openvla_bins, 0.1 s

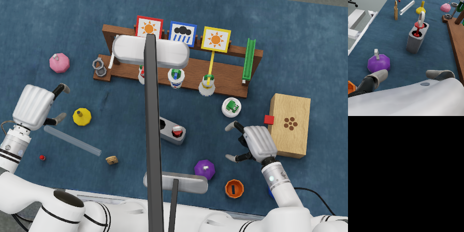R 164 81 1281, -80 8 59, 1 -99 13, 69, tips -4 80 139, -14 139 153, -14 79 81, -30 80 71, -46 83 61. L -294 -33 1162, 62 -7 78, 21 -95 -25, 54, tips 2 82 134, 19 131 150, 18 80 81, 34 81 71, 54 79 71. Camera 1354, 0 -26 -97

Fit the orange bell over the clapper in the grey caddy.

130 138 128 128 138 120 198 128 128 128 128 128 128 128 128 128 128 128 128 128 128 128 128 128 128 128 128 128 162 128 128 128 128 128 128 128 128 128 128 128 128 128 128 128
